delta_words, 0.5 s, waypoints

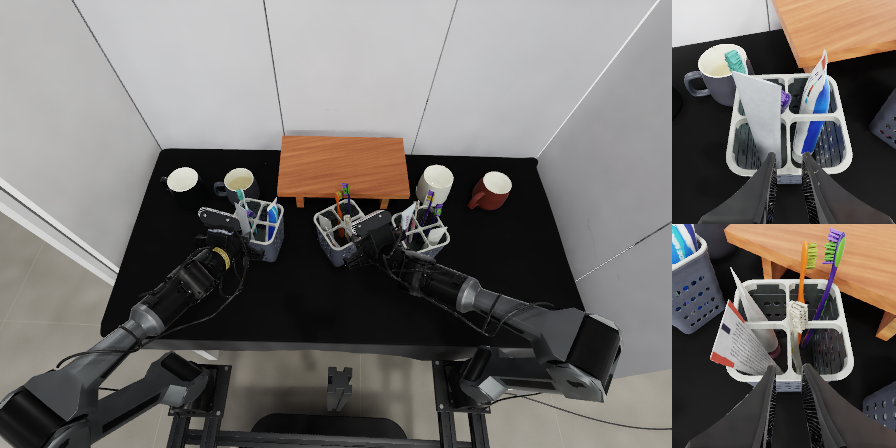R 68 712 375, -39 64 66, 86 0 51, 16. L -196 713 379, 17 64 75, 97 1 -23, 17. Camera 883, 2 87 50, 100 -2 0

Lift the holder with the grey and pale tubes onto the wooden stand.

R left 19 down 31 away 33 tipright 1 open 1 L tipaway 0 close 1
